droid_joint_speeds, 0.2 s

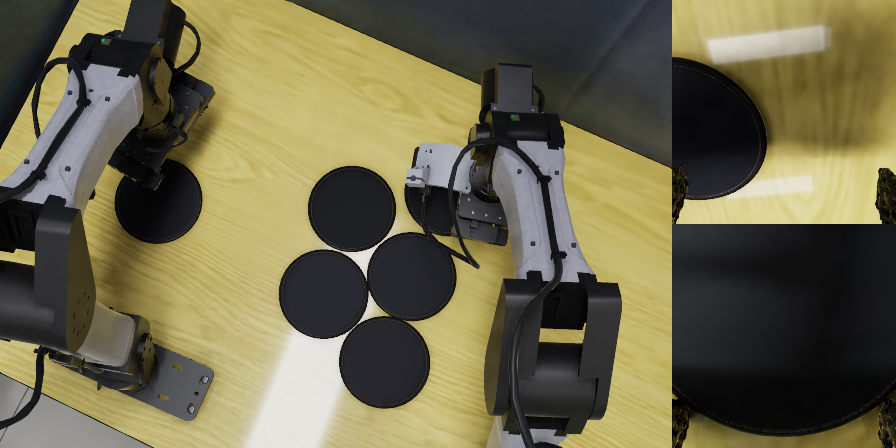R joints 21 121 87 -55 0 -81, 370 -89 13, 1 0 -100, 98 20 1, 94. L joints 13 93 61 -57 0 -71, 269 293 59, 1 0 -100, 99 -11 1, 94. Camera 62 -20 1059, 19 8 -98, 40 -92 0

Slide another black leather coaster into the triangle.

[0.00, 0.00, 0.00, 0.00, 0.00, 0.00, 0.00, 0.50, -0.22, -0.30, 0.07, 0.01, 0.06, 0.00]
